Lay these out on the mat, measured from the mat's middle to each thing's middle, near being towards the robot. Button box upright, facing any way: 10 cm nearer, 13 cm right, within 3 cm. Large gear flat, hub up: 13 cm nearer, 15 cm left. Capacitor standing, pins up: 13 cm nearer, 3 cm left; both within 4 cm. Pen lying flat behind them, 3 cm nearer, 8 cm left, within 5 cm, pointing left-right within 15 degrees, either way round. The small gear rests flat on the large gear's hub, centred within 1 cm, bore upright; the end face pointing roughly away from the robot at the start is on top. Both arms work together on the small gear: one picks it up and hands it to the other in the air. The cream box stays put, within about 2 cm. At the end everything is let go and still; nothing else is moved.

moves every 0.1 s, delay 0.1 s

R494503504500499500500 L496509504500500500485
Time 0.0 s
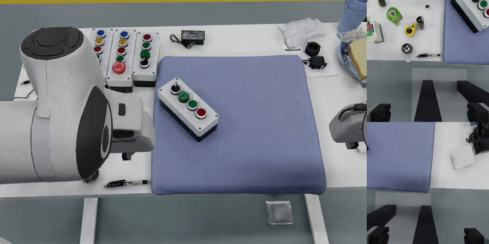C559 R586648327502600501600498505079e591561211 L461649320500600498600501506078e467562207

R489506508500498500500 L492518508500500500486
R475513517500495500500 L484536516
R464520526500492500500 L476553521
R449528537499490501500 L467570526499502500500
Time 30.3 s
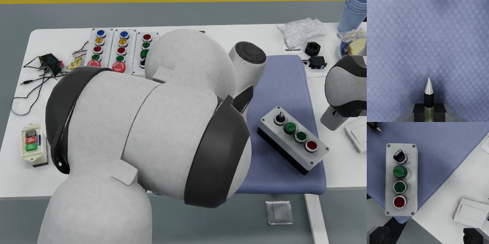C559 R589672359500600500576500565077e589557260 L519712376483598499503500400009e489584296

L505499503
L504499502
L502501500
hold
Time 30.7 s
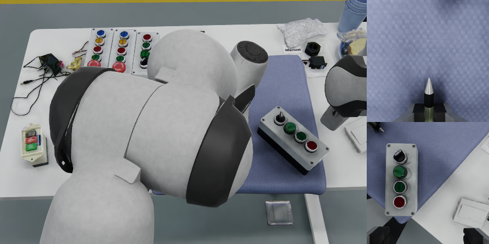C559 R589672359500600500576500565077e589557260 L521712377483599500503501400009e489585297

L499502499
L498501499
hold
hold
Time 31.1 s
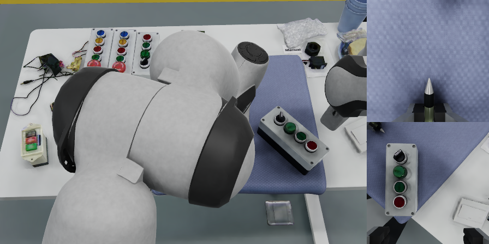C559 R589672359500600500576500565077e589557260 L521713376483599500503501400009e490585297

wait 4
L500499499499500500519
L500499500499500500519
L500499500500500500518
hold
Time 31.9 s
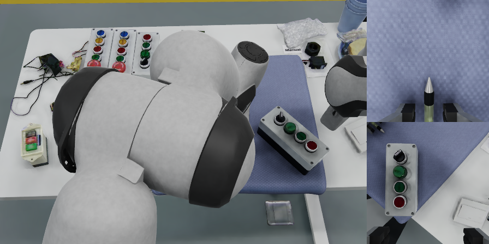C559 R589672359500600500576500565077e589557260 L521713376483598499504500400028e490585297

hold
hold
L496488499500500500521
L492476499500500499521
L468473498500498498511
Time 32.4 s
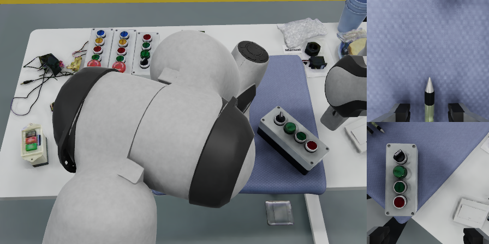C559 R589672359500600500576500565077e589557260 L521712377483598499504500400050e489584297

L445472496500497496500
L423477491500495495500
L411481487500495493500
L410484485501495492500
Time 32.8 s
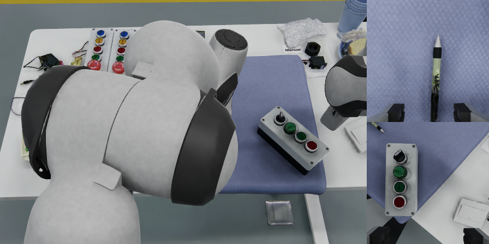C559 R589672359500600500576500565077e589557260 L506706378485599498508499400050e483580295

L412485483502495492500
L418486483503495492500
L423486483503495492500
L432486485504496493500
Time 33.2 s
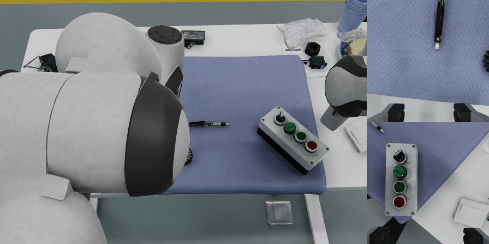C559 R589672359500600500576500565077e589557260 L475703376492600496516497401050e470574291

L439487486504497494500
L451488488504498495500
L460490489504498495500
L472492490503499496500
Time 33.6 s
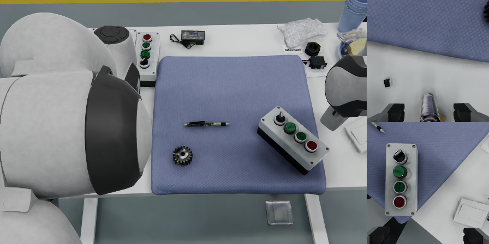C559 R589672359500600500576500565077e589557260 L457700374497600497520497402050e463571288

L480493491503499497500
L488495492503500498500
L493495493503500498500
L497495493503500498500
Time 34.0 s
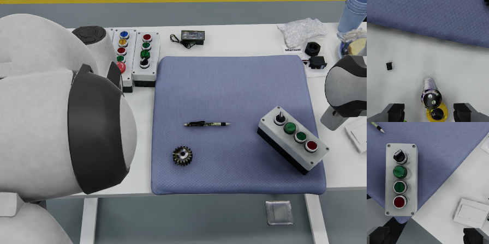C559 R589672359500600500576500565077e589557260 L451700373499600497521497402050e460571287

L499496494503500499500
L501496494503501499500
L501496494503501499500
L501496494503501499500
L501496494503500499500
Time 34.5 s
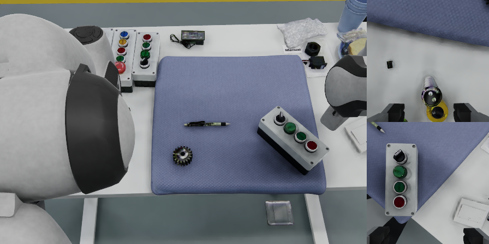C559 R589672359500600500576500565077e589557260 L450700373500600497521498402050e460571287

L500496494
L500497495
L500498497
hold
